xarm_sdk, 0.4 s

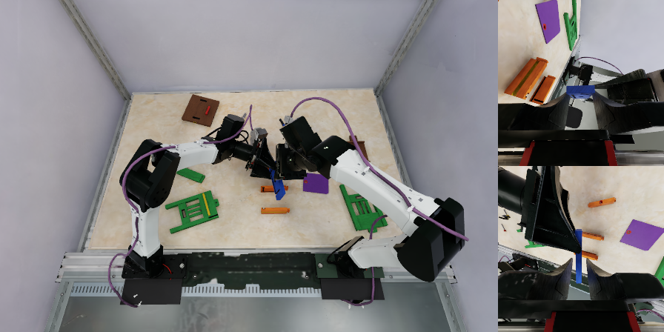R 242 -96 166, 39 33 -86, 12 -94 -31, 28. L 271 -78 138, -25 -93 -25, 11 -29 95, 46. Camera -108 -19 862, 48 3 -88, 0 -100 -3
right.set_servo_cartesian([242.5, -96.0, 165.5, -160.4, -24.0, -0.8])
right.set_gripper_position(275)
left.set_servo_cartesian([271.2, -77.9, 137.7, 105.0, 10.0, -12.5])
left.set_gripper_position(446)

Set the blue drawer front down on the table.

right.set_servo_cartesian([244.4, -93.5, 162.7, -160.1, -24.0, -0.7])
right.set_gripper_position(281)
left.set_servo_cartesian([271.5, -78.1, 137.9, 104.9, 9.9, -12.5])
left.set_gripper_position(331)
